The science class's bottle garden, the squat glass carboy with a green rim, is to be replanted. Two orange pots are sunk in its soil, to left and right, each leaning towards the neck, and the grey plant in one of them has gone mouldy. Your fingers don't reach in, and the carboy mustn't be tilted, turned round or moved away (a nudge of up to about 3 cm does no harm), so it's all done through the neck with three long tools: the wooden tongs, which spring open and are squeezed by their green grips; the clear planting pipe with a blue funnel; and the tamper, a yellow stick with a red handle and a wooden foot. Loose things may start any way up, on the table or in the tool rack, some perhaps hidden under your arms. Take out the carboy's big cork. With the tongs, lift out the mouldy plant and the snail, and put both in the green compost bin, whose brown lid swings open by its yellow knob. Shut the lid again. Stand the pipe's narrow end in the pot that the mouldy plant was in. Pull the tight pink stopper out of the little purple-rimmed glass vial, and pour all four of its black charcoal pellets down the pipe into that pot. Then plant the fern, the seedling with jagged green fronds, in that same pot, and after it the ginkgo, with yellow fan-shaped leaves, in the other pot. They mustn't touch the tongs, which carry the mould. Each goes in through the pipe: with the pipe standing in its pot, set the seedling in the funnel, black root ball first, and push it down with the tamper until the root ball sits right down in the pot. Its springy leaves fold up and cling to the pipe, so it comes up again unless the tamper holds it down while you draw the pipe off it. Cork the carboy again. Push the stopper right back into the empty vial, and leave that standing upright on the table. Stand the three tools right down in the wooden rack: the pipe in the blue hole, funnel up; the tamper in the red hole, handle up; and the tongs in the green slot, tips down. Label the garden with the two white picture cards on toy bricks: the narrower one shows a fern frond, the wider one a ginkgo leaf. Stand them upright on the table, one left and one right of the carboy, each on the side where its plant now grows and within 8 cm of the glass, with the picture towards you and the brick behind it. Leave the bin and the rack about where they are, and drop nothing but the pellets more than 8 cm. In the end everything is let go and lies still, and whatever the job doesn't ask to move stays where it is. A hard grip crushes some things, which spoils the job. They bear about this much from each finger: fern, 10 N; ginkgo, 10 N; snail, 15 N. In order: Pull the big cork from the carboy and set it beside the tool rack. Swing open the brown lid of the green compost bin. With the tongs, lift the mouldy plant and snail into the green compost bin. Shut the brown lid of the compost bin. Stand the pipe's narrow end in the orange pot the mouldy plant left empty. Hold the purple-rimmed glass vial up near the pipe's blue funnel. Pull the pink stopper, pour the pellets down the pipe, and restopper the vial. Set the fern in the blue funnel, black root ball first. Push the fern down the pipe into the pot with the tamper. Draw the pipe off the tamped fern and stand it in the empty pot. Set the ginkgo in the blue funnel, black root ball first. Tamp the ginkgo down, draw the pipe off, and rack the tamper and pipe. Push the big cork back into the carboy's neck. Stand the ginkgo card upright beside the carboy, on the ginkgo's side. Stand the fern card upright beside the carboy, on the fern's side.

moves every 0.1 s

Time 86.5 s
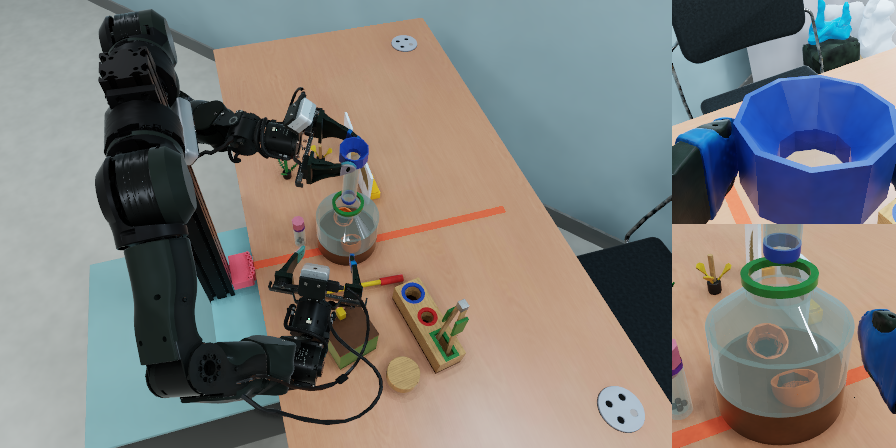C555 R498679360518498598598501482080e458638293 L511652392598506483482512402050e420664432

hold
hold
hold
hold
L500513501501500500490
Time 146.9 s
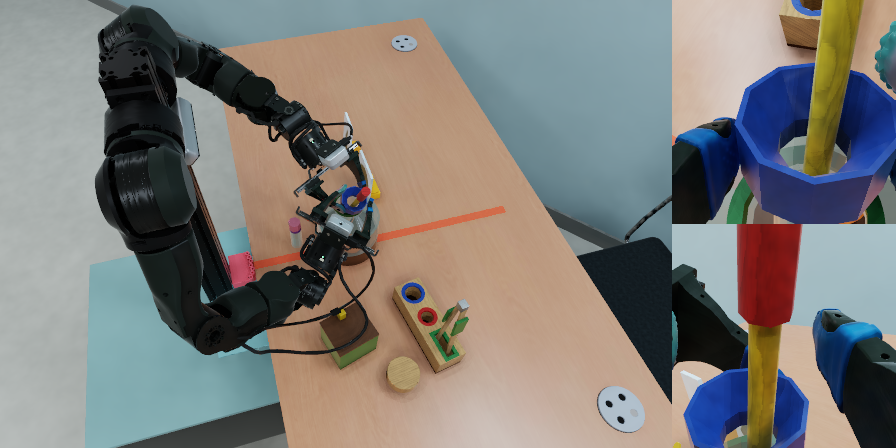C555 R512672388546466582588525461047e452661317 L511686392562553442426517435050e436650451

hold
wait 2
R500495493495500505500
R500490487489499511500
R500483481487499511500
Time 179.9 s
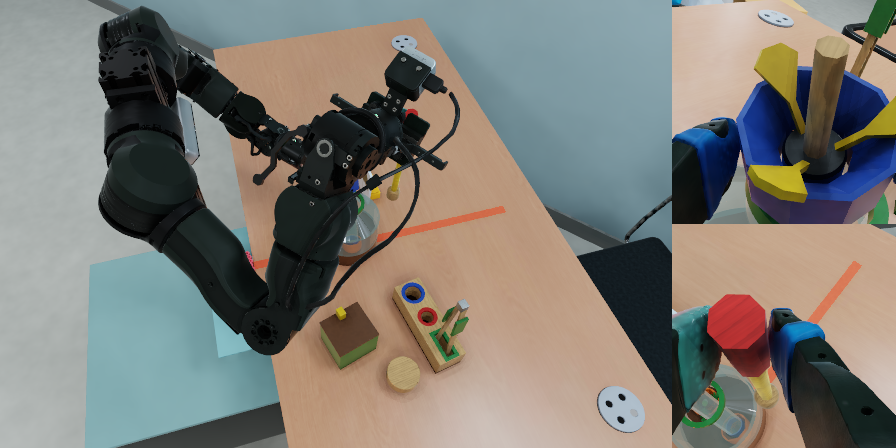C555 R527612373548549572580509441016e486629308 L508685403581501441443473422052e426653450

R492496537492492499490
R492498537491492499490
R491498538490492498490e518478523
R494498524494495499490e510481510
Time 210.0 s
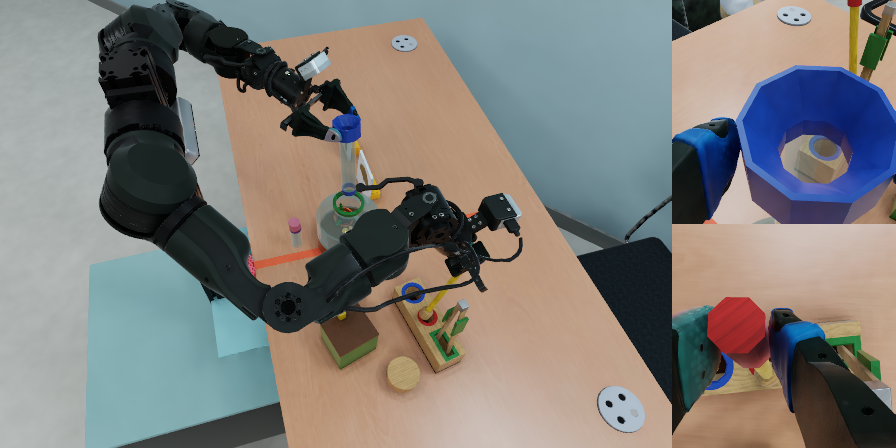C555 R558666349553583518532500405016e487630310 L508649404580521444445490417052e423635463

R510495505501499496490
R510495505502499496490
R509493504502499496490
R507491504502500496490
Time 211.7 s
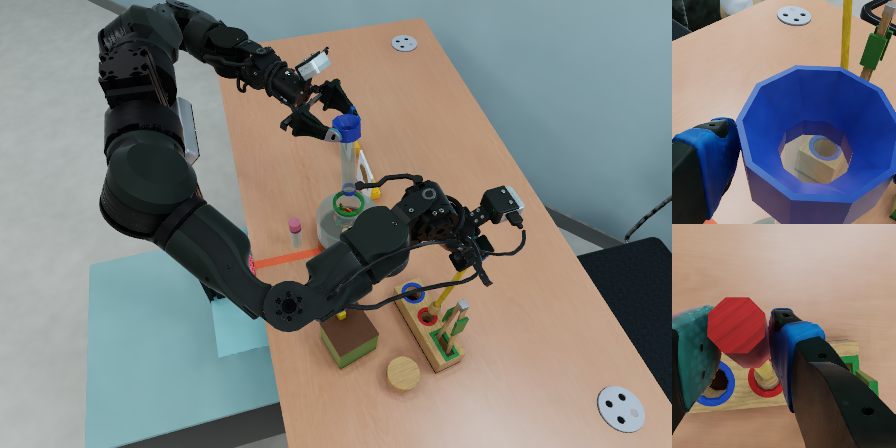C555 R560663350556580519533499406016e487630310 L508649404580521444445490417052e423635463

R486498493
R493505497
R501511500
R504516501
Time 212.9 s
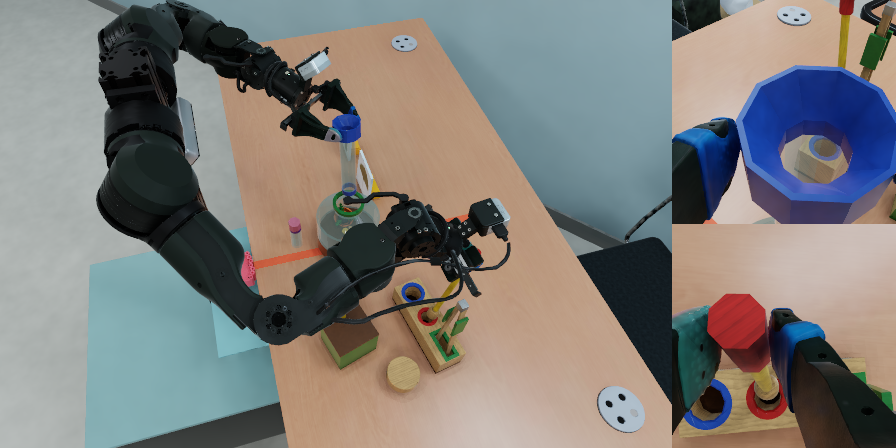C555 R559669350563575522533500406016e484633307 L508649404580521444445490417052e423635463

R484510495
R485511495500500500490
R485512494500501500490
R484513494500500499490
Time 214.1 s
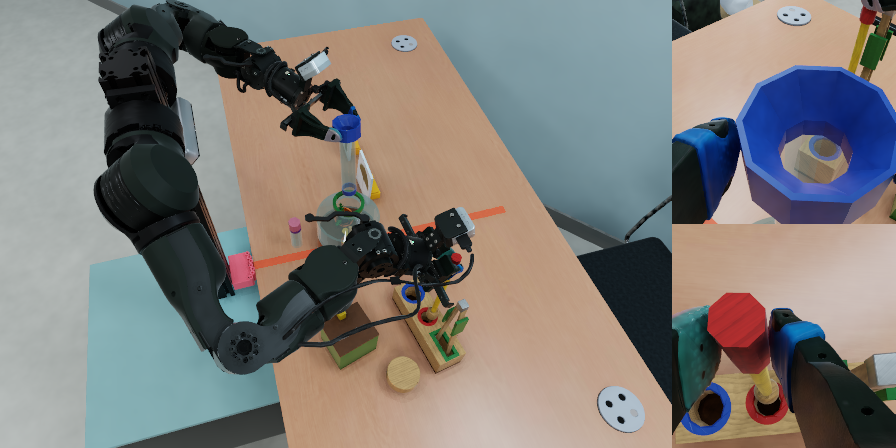C555 R552668347575561526533500406016e474634298 L508649404580521444445490417052e423635463

R492514497498500505490
R492514497498500505490
R493513497499500505490
R493513497499500505490
R493513497498501505490
R493513497498501505490
R493512497498500505490
R494512497498500505490
R493512498499500505490
R494512497499500505490
R494513497498500505490
R494513497498501505490
R494502496499501505490
R494491496498501505490
R495489498499500504490
R501487500
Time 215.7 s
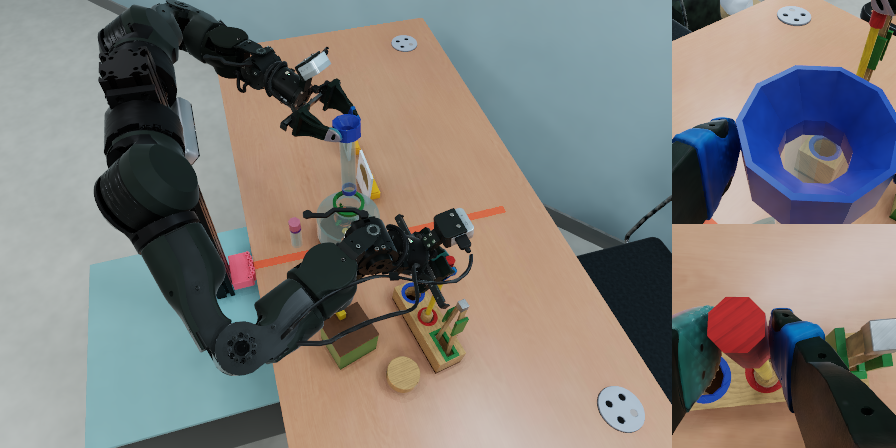C555 R549668346570567524533500405016e474632298 L508649404580521444445490417052e423635463

R506488502500500499490
R509488503500500500490
R519486506499500504490
R524486507498500507490
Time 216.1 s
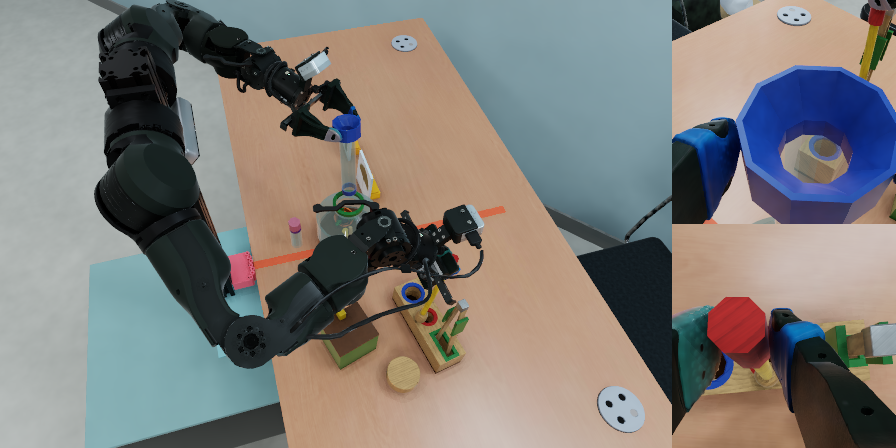C555 R551667347563574523533501406016e478632300 L508649404580521444445490417052e423635463

R526482508498501505490
R520485504499501502490
R516488504499500502490
R514490503499501503490
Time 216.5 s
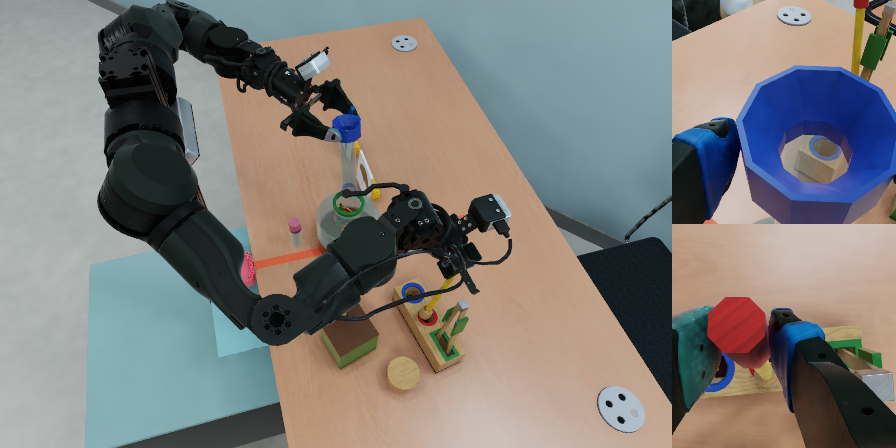C555 R556665349556581520533501406016e484631307 L508649404580521444445490417052e423635463

R515489505499501501490
R512491503
R508493502
R507497502
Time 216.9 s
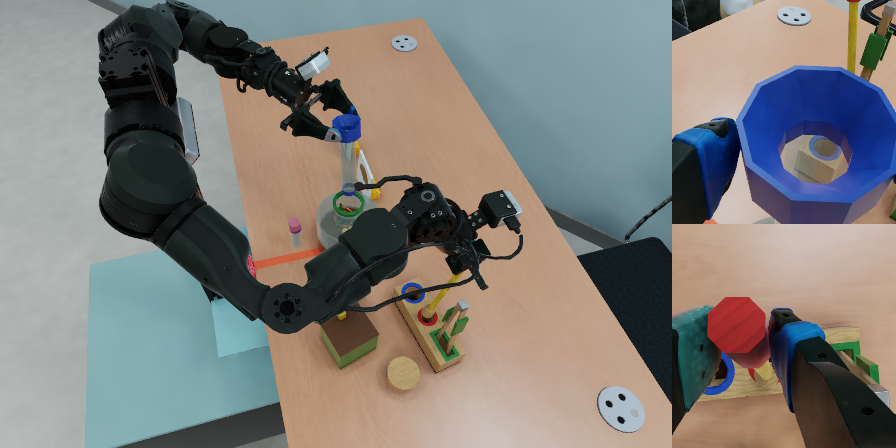C555 R559665349554582518532500405016e487630310 L508649404580521444445490417052e423635463

R508498503
R508500503
R507500502
R506497502
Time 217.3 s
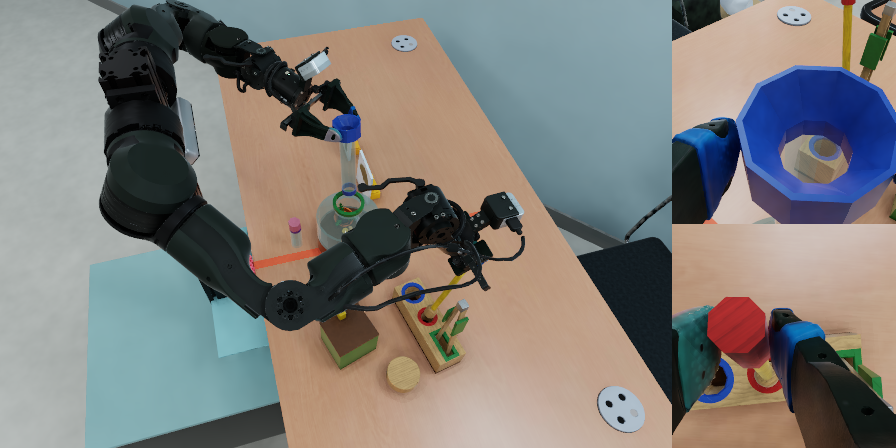C555 R560666350554582519532500405016e488631311 L508649404580521444445490417052e423635463

R505495502
R505494502
R505494502
R505494502
R504494502
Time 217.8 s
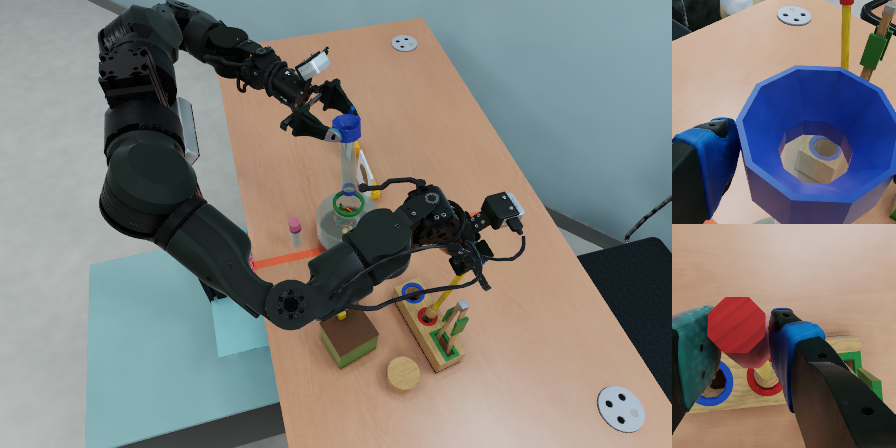C555 R560666350555582519532500405016e488631311 L508649404580521444445490417052e423635463

R503495501
R502496501
R501498501
R501498501
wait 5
R496498499
R491496497
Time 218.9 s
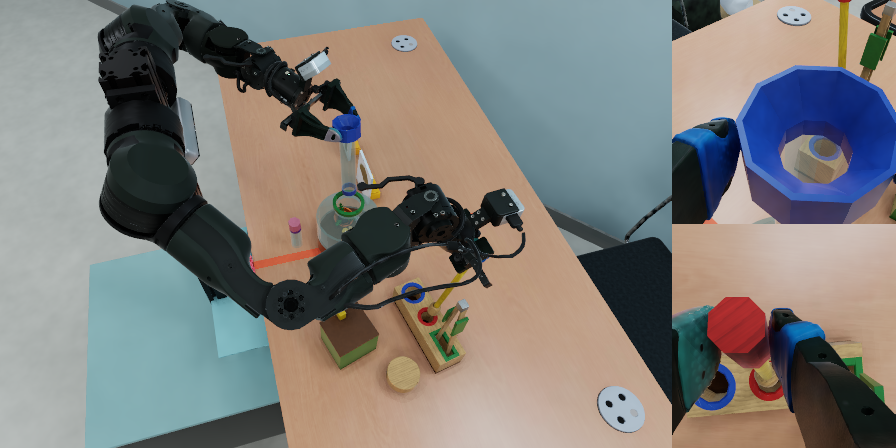C555 R561665351556581519533500406016e488631311 L508649404580521444445490417052e423635463

R488495495
R487497493
R494507498
R502516502
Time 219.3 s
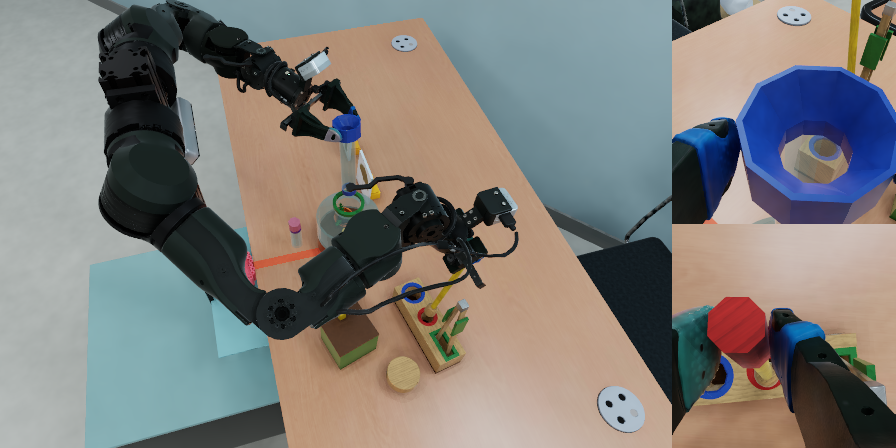C555 R558663349558579519532499405016e486630308 L508649404580521444445490417052e423635463

R505520502
R504520502
R504518500
R503517500
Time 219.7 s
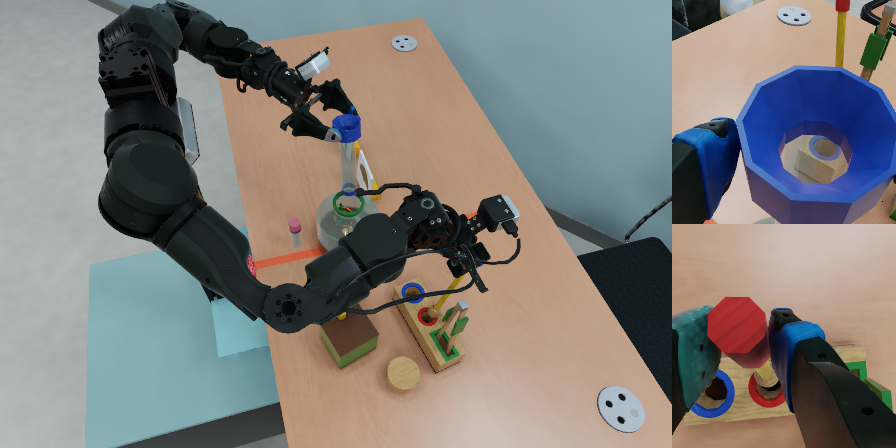C555 R561669351558579520532500405016e486632310 L508649404580521444445490417052e423635463

R492512496501500497490
R482510493502500493490
R477510491502500494490
R483511494
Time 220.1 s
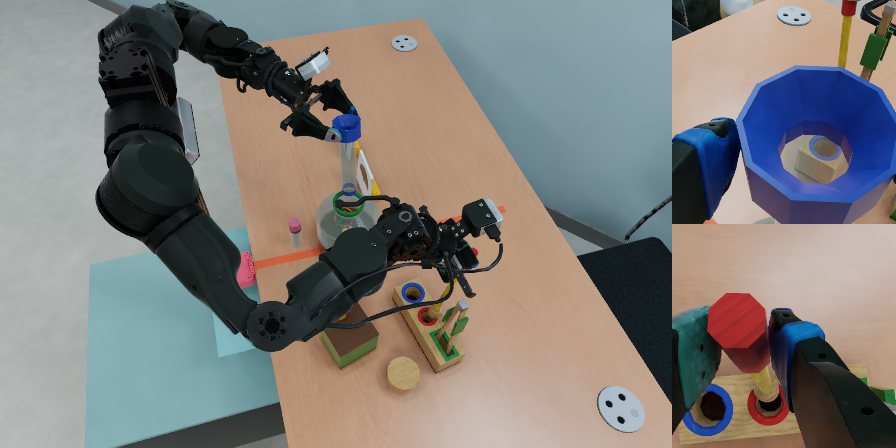C555 R558668350566571523533500406016e482634306 L508649404580521444445490417052e423635463

R485512494500500499490
R484512493501500499490
R484512493500500499490
R485513494500500500490
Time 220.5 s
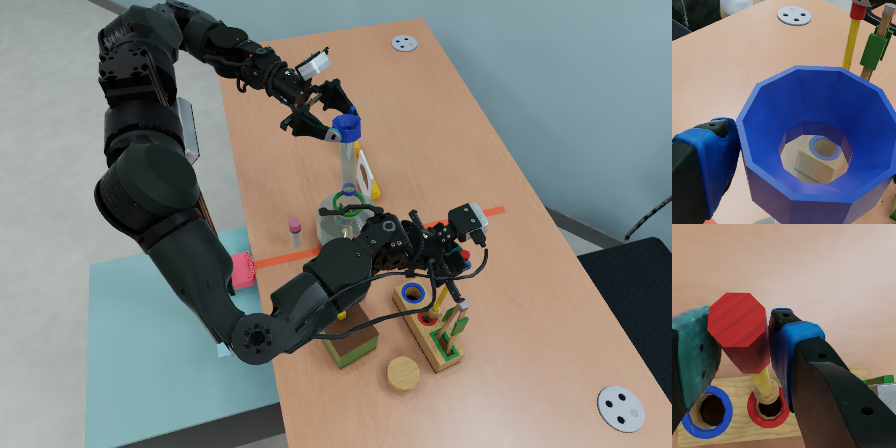C555 R555668349572565525533500406016e477634301 L508649404580521444445490417052e423635463

R485513494500500501490
R485513494500500501490
R485513494500500501490
R487514495
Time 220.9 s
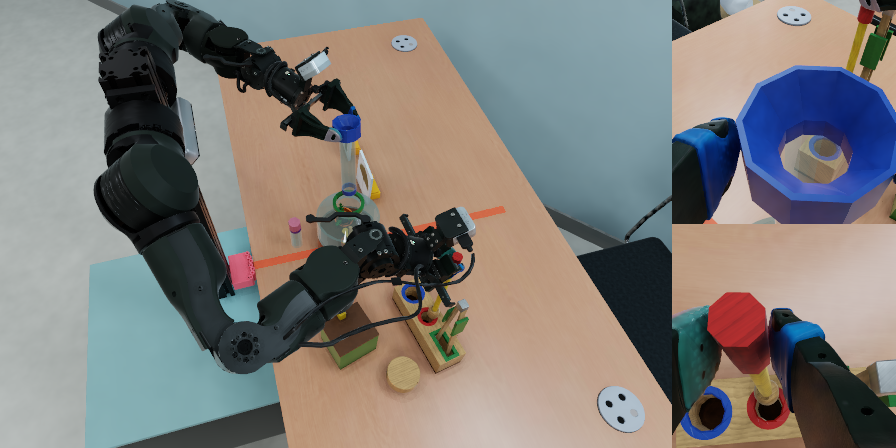C555 R552668348575560527534500406016e474634299 L508649404580521444445490417052e423635463

R490514496499501504490
R492514496498501505490
R492513496498500505490
R492513497498500505490
R492513496498500505490
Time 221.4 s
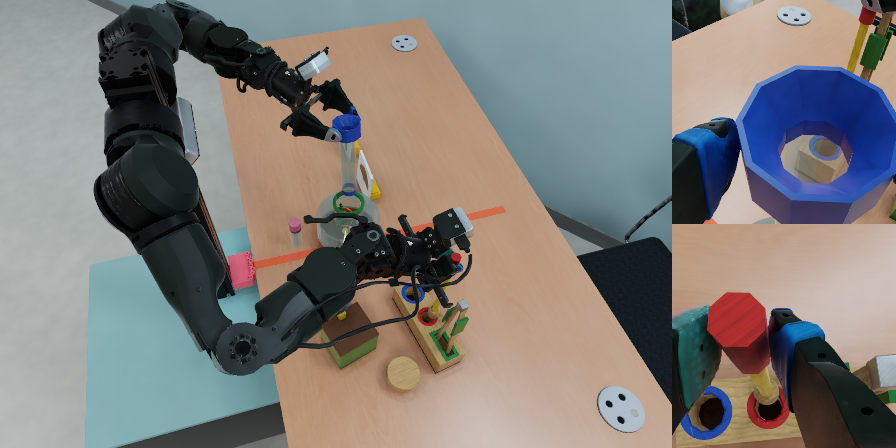C555 R552668348576560527533500406016e473634298 L508649404580521444445490417052e423635463

R493513497498500505490
R494512497498500505490e497505501
R494512497499500504490
R495512497499501504490
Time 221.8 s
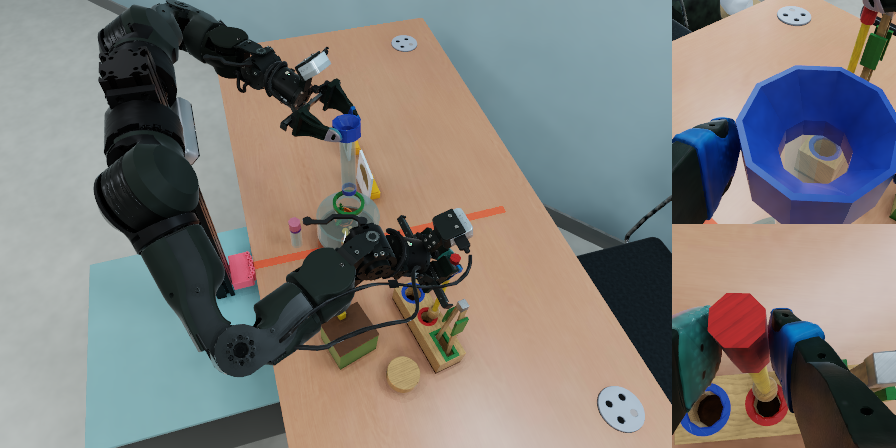C555 R551668347575560527534500406015e473635298 L508649404580521444445490417052e423635463

R495512497499501504490
R495512497498501504490
R495512497498501504490
R494512497498501504490
R495512497498501504490
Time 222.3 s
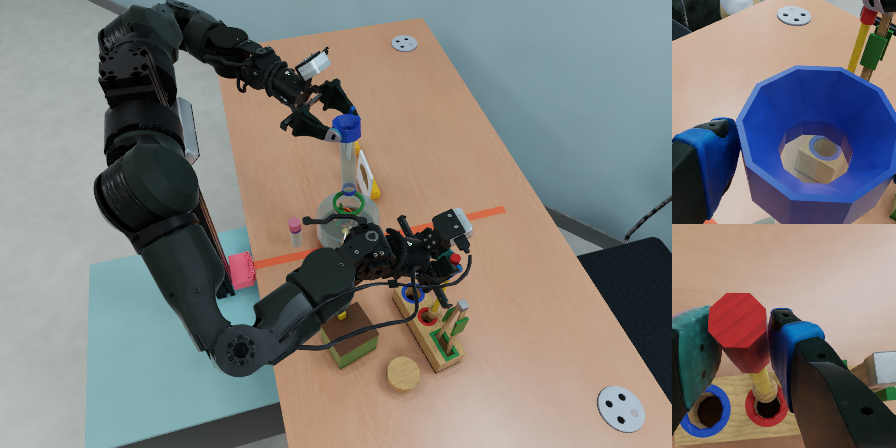C555 R551668347576560526533500406015e473635298 L508649404580521444445490417052e423635463

R495512497499500504490
R495511497499500504490
R495512497499501504490
R495501497499501504490
R495490497498501504490
R496488498499500504490
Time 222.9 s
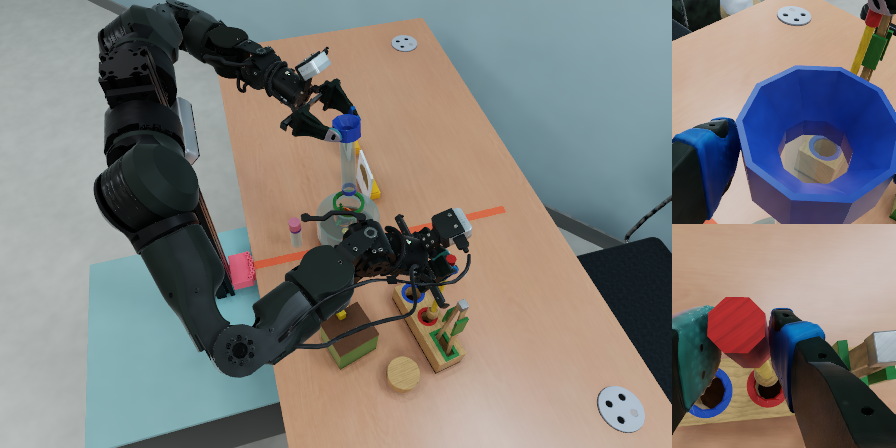C555 R549668346572565525533500405016e473634298 L508649404580521444445490417052e423635463

R502487500
R508485503500500499490
R511486504500500500490
R520484507499500504490
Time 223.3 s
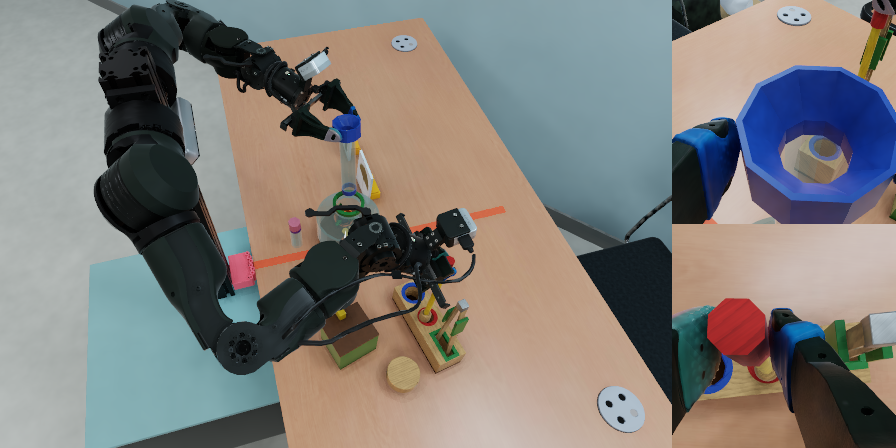C555 R549668346566572523532501405016e475633299 L508649404580521444445490417052e423635463

R526482509498500506490
R527479509498500505490
R521481506
R518483505500500499490
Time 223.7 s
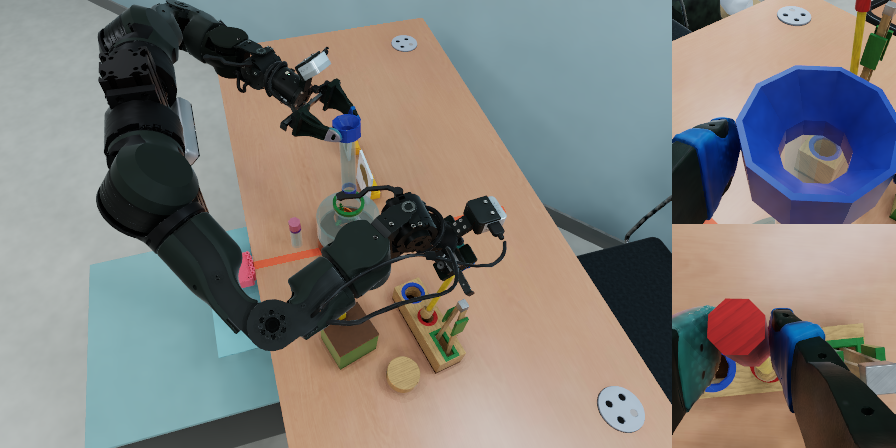C555 R555666348557580520532501405016e483632306 L508649404580521444445490417052e423635463

R516486505499500501490
R518485506500500500490
R514485504
R511488503501500496490
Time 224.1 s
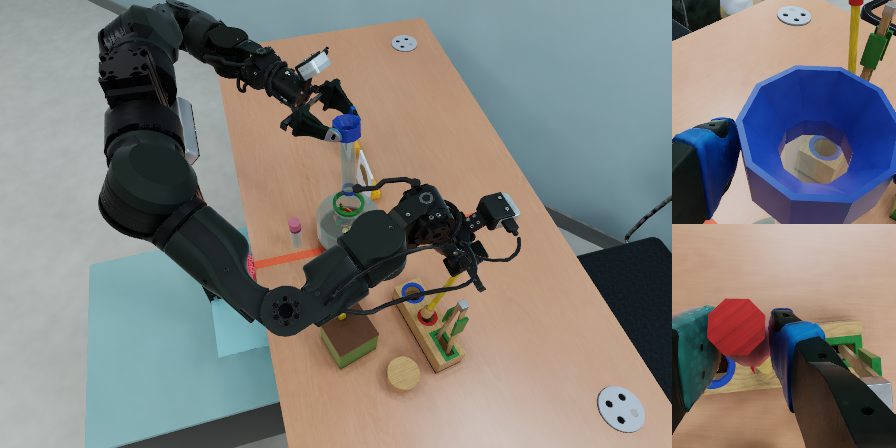C555 R558665349553583518532501405016e487631310 L508649404580521444445490417052e423635463

R509490503501500496490
R510492504501499496490
R510494505501499496490
R511495505501500496490
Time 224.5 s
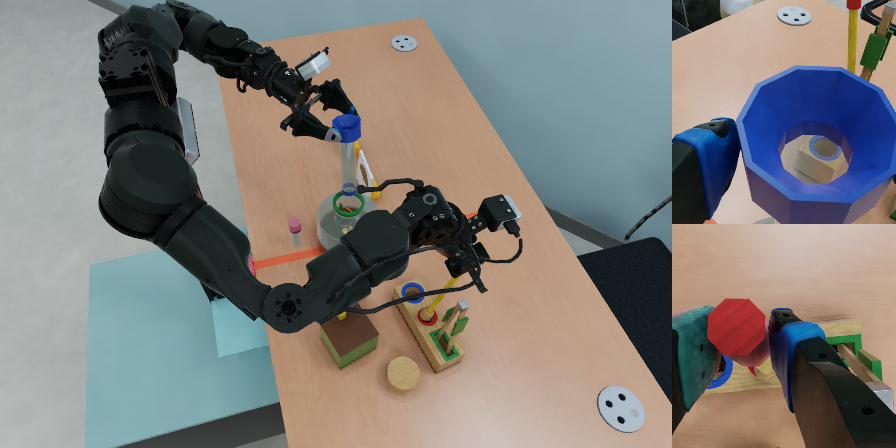C555 R558667349552584518532500405016e487632311 L508649404580521444445490417052e423635463

R511494505502500495490
R510491504502500495490
R508490503502500495490
R507490504501499496490
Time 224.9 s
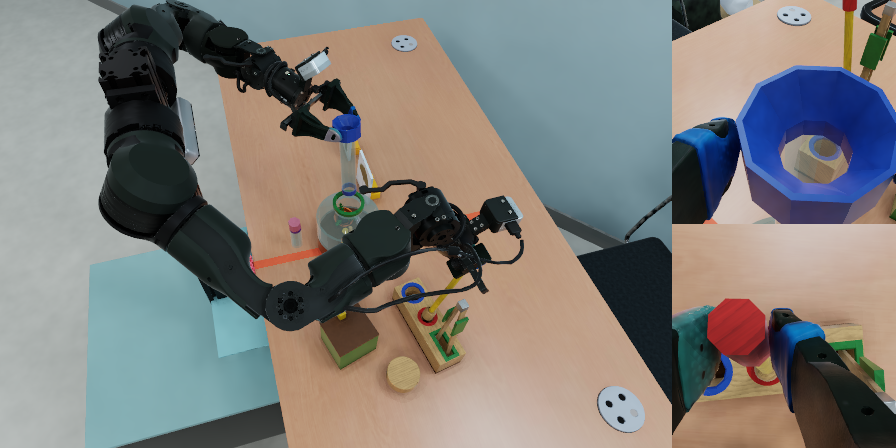C555 R559668349552583518532500405016e487632312 L508649404580521444445490417052e423635463

R507489504501499495490
R507489504502499495490
R507489504502500496490
R505491503501500497490
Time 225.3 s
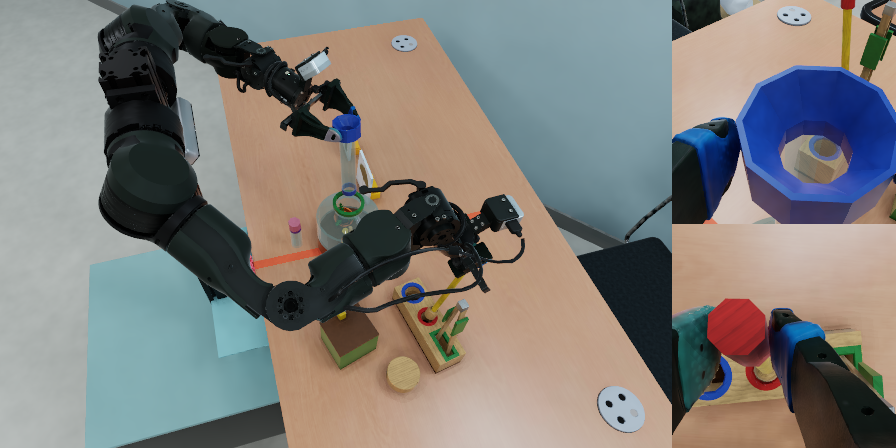C555 R560667350554582518532500405016e488632312 L508649404580521444445490417052e423635463

R504493502
R503496501
R501498501
R501498500
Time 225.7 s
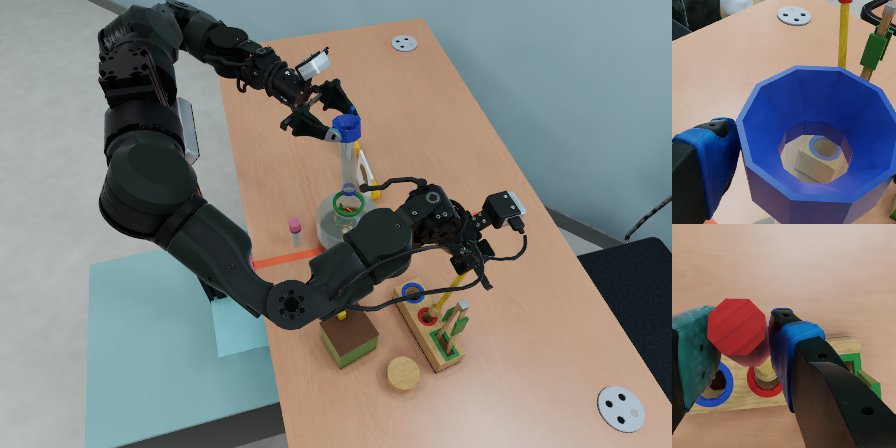C555 R561666350555582519532500405016e488632312 L508649404580521444445490417052e423635463

hold
hold
R498502500
R496504499
R495505498
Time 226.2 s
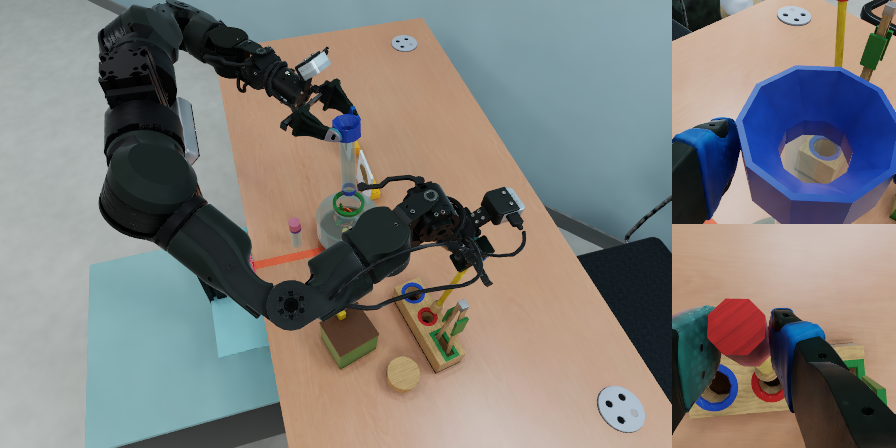C555 R560665351556581520533500406016e488632312 L508649404580521444445490417052e423635463

R494507496
R494508496
R494507497
R495505497
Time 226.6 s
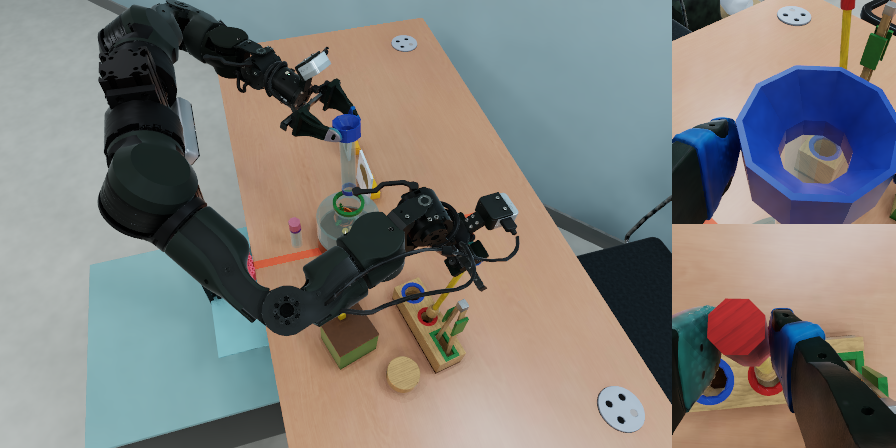C555 R559667350556581519533499406016e486633310 L508649404580521444445490417052e423635463

R498503498
R499502498
R499502498
R499502498
R499502498
R499502498
R499501499
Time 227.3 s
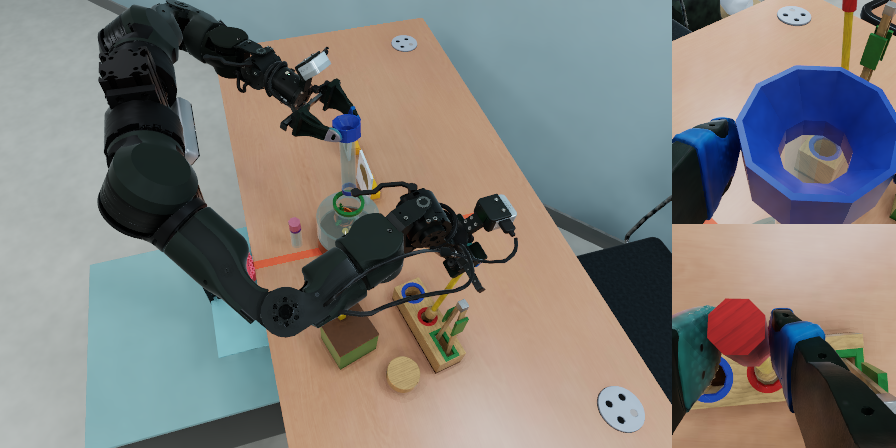C555 R558668350556581519533499406016e486633310 L508649404580521444445490417052e423635463

hold
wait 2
R499500500
R499500500
R498501499
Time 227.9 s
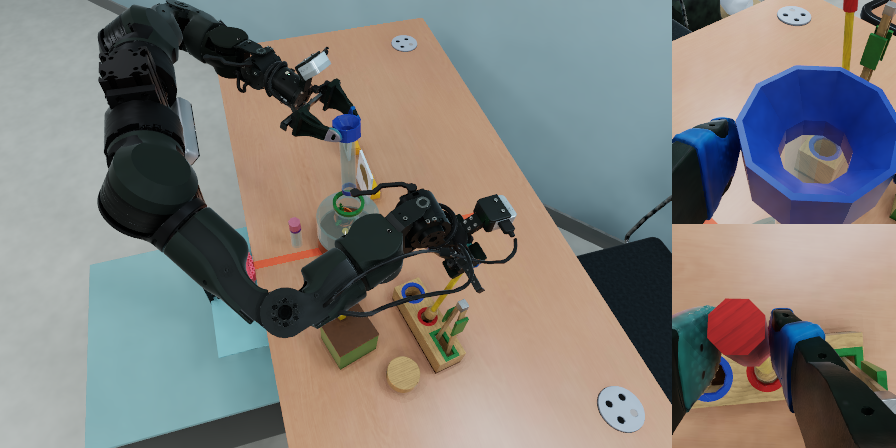C555 R558668350556581519533500406016e486633310 L508649404580521444445490417052e423635463

R498501499
R498504499
R499506500
R499508500
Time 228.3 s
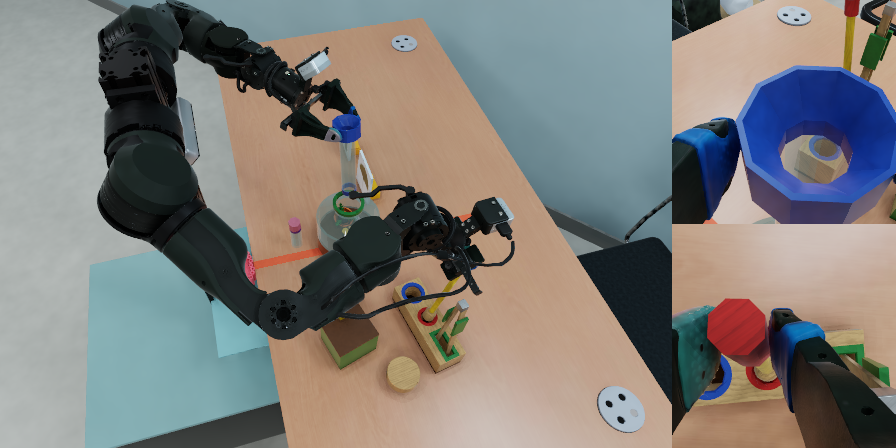C555 R558669349556581519533500406016e485633309 L508649404580521444445490417052e423635463

R500508501
R500509501
R500510500
R500507500
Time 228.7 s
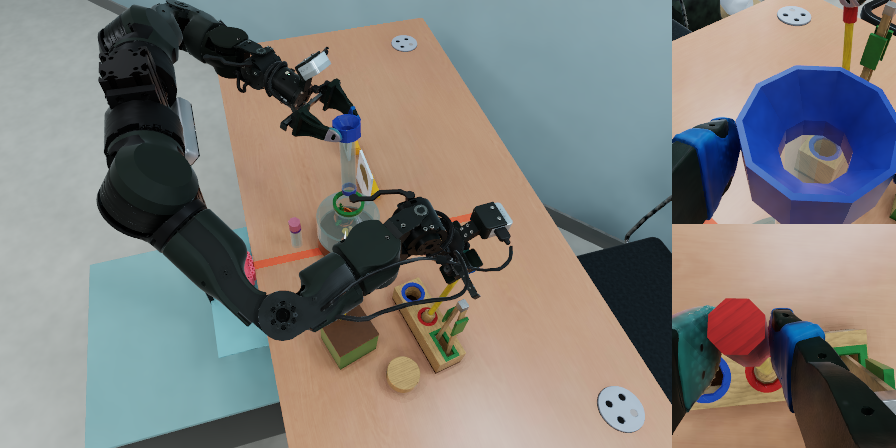C555 R558671349556581519532500405016e485634309 L508649404580521444445490417052e423635463

R500504501
R500502501
R500502501
R500502501
R500502501
R500502501
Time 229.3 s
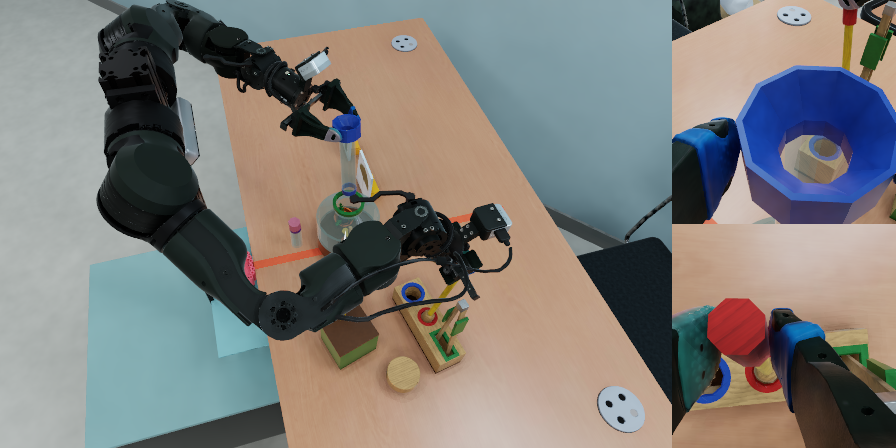C555 R558672349556581519532500405016e485634309 L508649404580521444445490417052e423635463

hold
hold
hold
hold
R489502497502500493490
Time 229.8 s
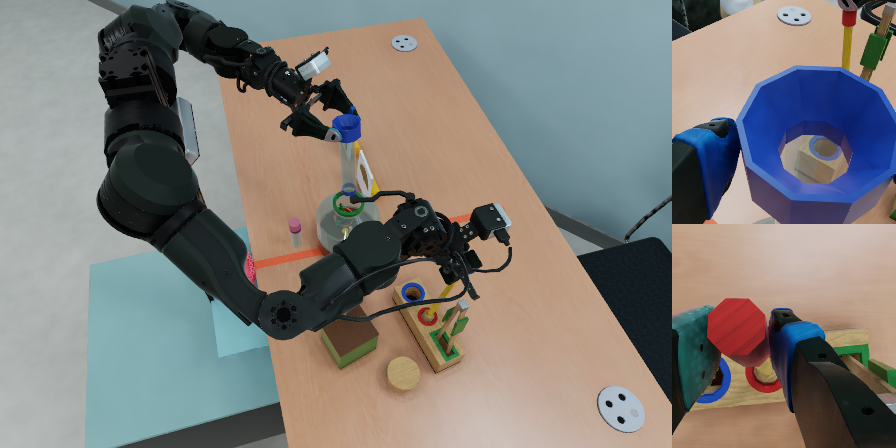C555 R557672349557580519532500405016e484634309 L508649404580521444445490417052e423635463

R480503493504500488490
R479504493503499491490
R483503494503499493490
R485502494503500493490
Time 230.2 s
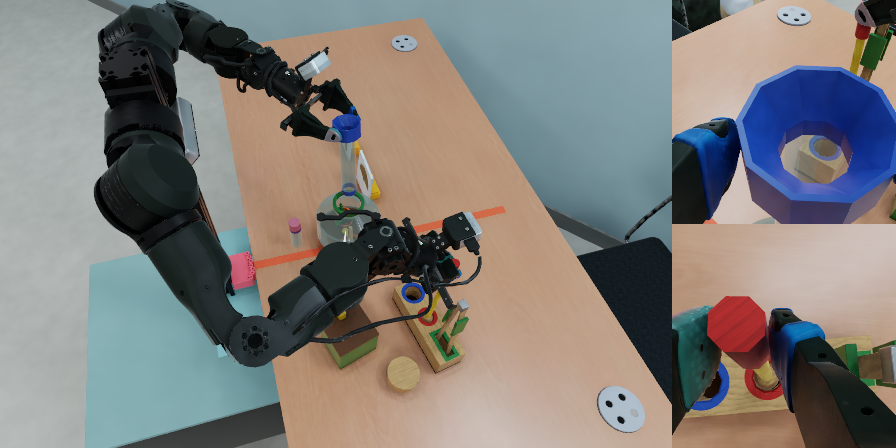C555 R552673348567571523534500406016e476636302 L508649404580521444445490417052e423635463

R488503495501501496490
R493502498
R497501499
R498505498
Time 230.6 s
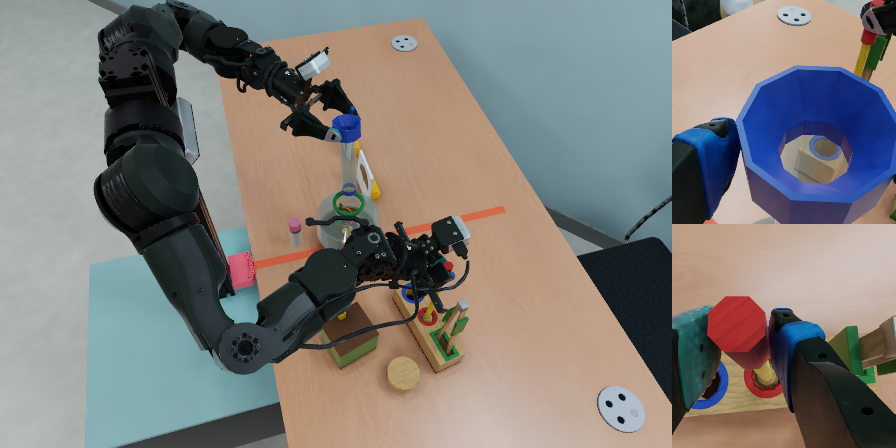C555 R549674347570567524533499406016e473636299 L508649404580521444445490417052e423635463

R498508498
R498509498
R498509498
R498509498
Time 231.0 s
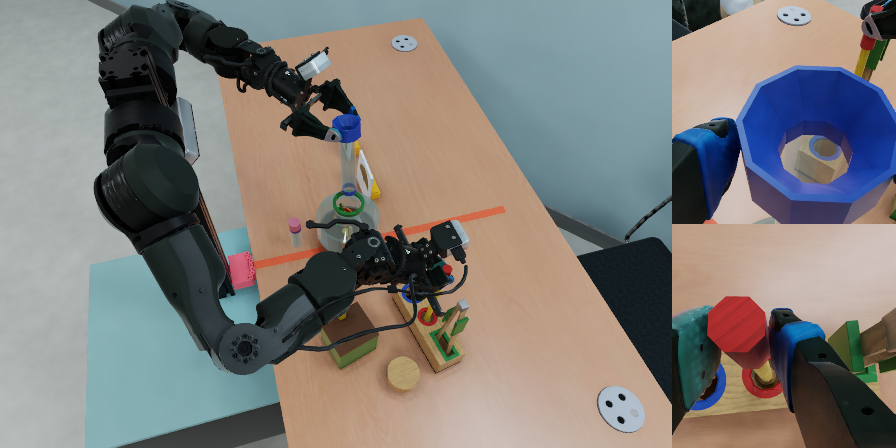C555 R549676346571567524532500405016e473637299 L508649404580521444445490417052e423635463

R498510499
R498509499
R498506499500500501525
R498503498500500501525
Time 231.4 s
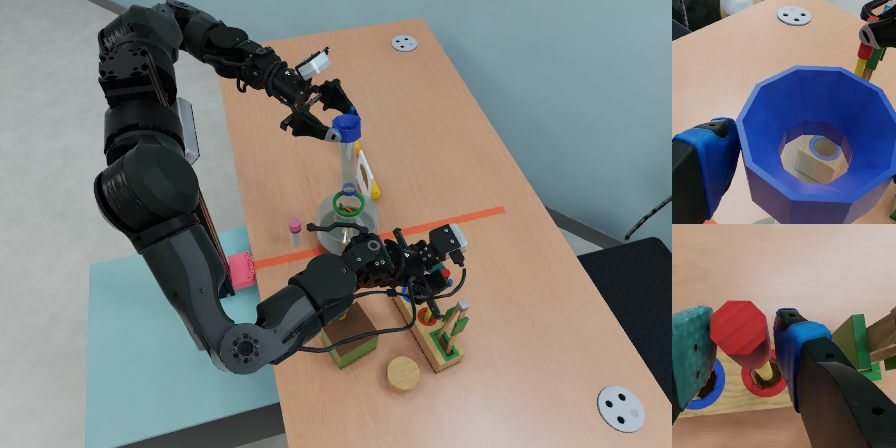C555 R549678346570567524532500405028e472638300 L508649404580521444445490417052e423635463

R498502498500500501520
hold
hold
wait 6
R492492497 L510499488496501501490
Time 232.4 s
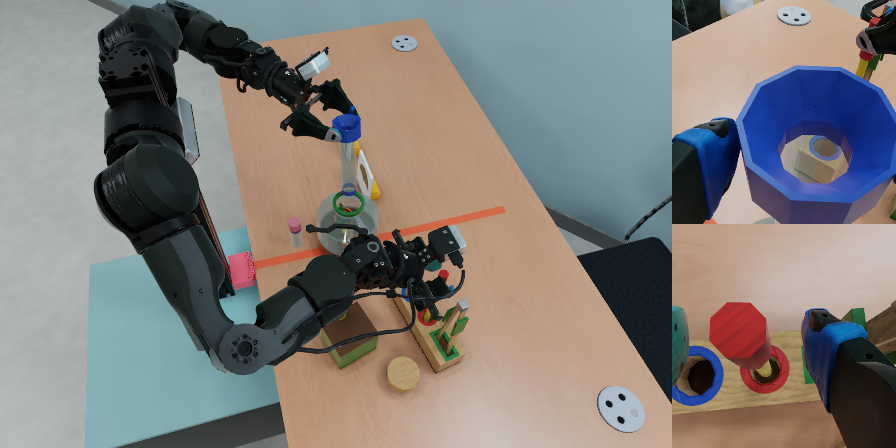C555 R548679346570567524533500405039e472637299 L508649403580521444445489417052e424636463

R483483494 L519498477492501502490
R479477494 L524494470489502502490
R484483497 L517497479493502502490
R490492500500498499500 L517502479496501500490
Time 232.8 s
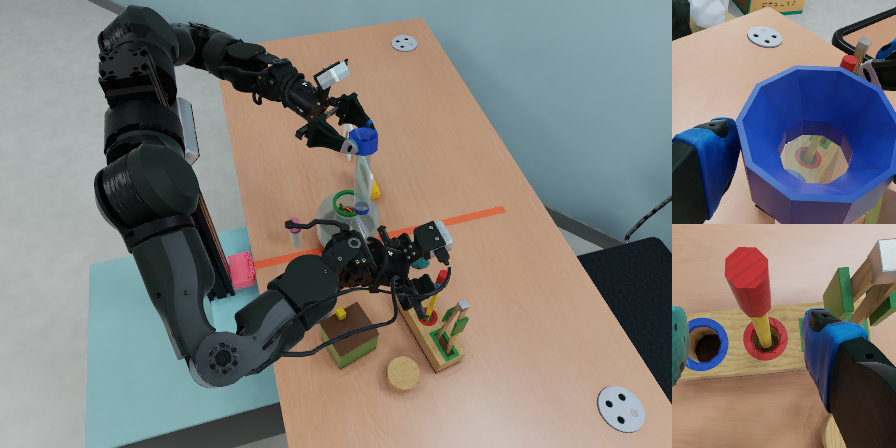C555 R542673344570567524533499406039e468632294 L515648395578517440443480420052e432643458

R494498500 L520507475
R494499499500498499500 L521509468498502500490
R496498499 L515505478
R496501499500497498500 L514510480502501499490
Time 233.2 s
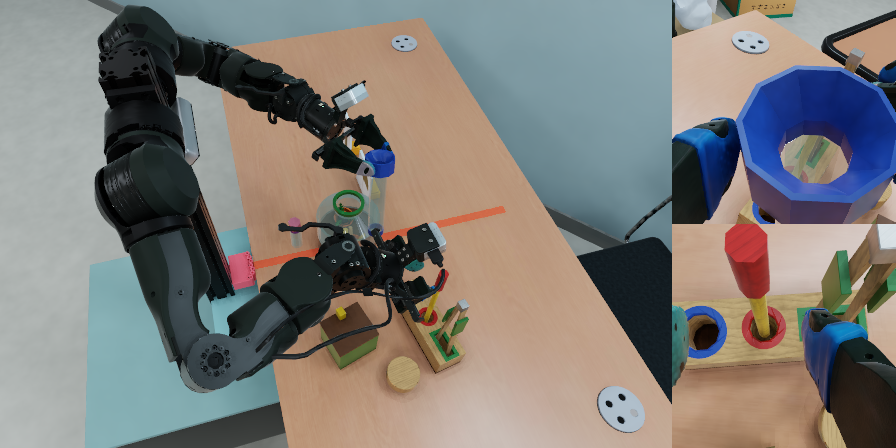C555 R540672343570567525535499406039e466630292 L522652385578516439442478421052e442649450

R495503499501496497500 L516515477504500498490
R492506498500495498500 L517518471504501498490e520512473
R494504498500497499500e493501497 L512513479503501499490e513509480
R492508498500494497540e491500496 L512514480504500499490
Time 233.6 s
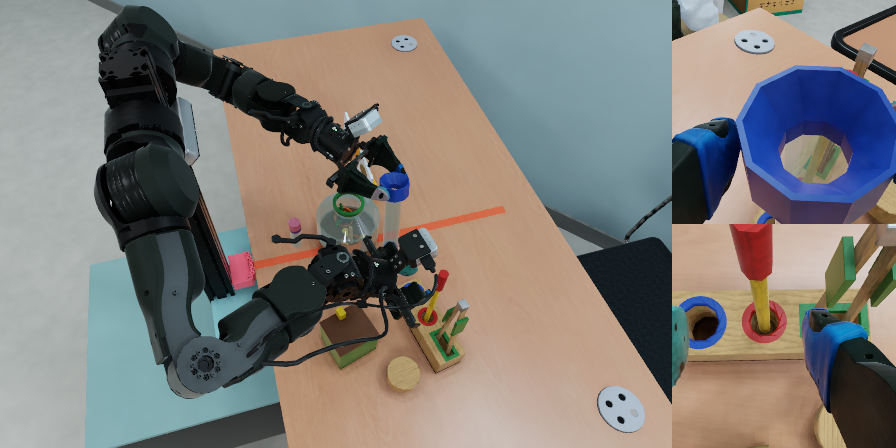C555 R538674342570565529539498408039e464629291 L528657377578517440442483420052e448652443

R490513497500491494540 L514519476506501498490
R486521494499490495531 L515521470506502498490
R490516493499494497512 L512514480505501498490
R488518493499492497500 L512515481505500498490
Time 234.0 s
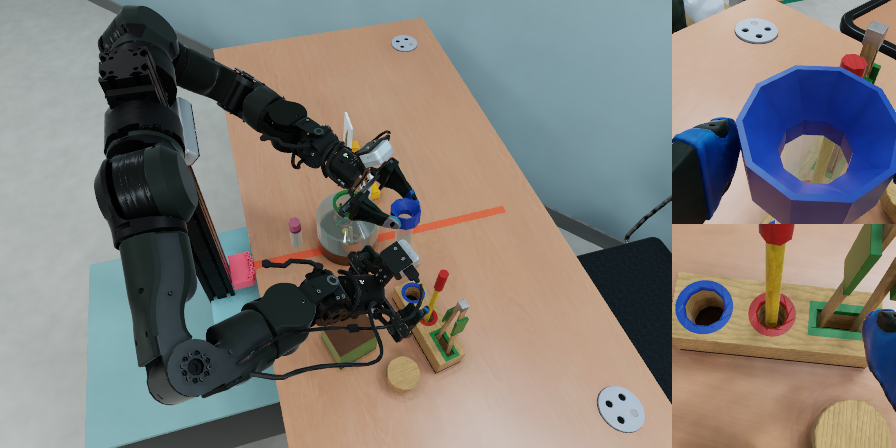C555 R534679341571559538550496413083e461627289 L533664368578520440441490420052e453653435

R487519493499489494500 L514518479505500497490
R485523490498490496500 L513519476505501498490
R491516493499495499500 L507512486504501499490
R492513494499495497500 L504507494
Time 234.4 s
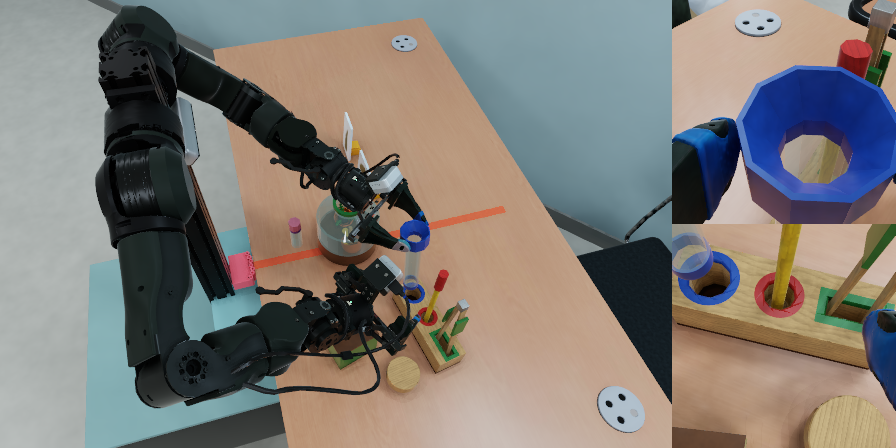C555 R530685339570554547561490421083e459626288 L537671362578522442441497419052e458654427

R491513496500492495500 L502507497
R488518494499492497500 L501508497
R491515495499494498500 L500507496
R493511497500496498500 L500506496
